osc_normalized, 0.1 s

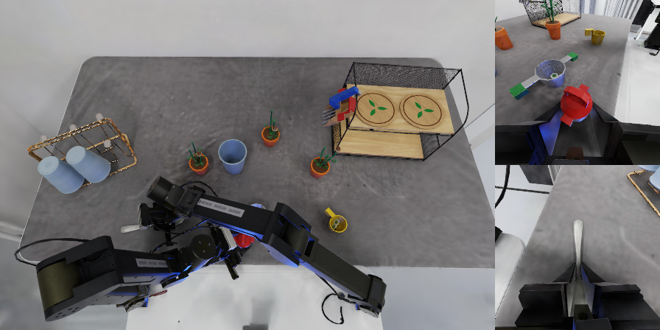R 195 284 15, -12 61 -78, 98 19 -1, 8. L 145 22 19, 38 -74 -55, -89 -46 0, 43. Camera -7 2 887, 41 1 -91, 1 -100 -1

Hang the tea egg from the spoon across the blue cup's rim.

[0.008, -0.031, 0.061, 0.000, 0.000, 0.000, 1.00, 0.000, 0.000, 0.000, 0.000, 0.000, 0.000, 1.00]
